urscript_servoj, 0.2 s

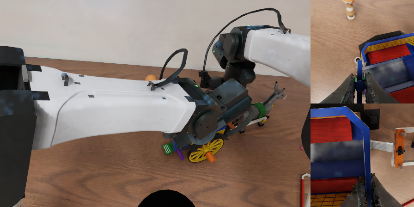R joints 14 115 97 -71 0 -13, 372 -160 124, 1 0 -100, 45 -89 1, 5. L joints -54 108 83 -43 -40 -60, 328 -35 156, 69 14 -71, 21 -98 1, 11. Camera -25 2 567, 70 4 -71, 9 -100 3
servoj([0.2463, 2.0035, 1.6871, -1.2451, -0.0072, -0.2338]) # right
rq_move(242) # right
servoj([-0.9484, 1.8893, 1.4443, -0.7573, -0.7007, -1.0537]) # left
rq_move(225) # left

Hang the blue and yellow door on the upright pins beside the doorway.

rq_move(252) # right
servoj([-0.9485, 1.8927, 1.4354, -0.7460, -0.7009, -1.0540]) # left
rq_move(255) # left
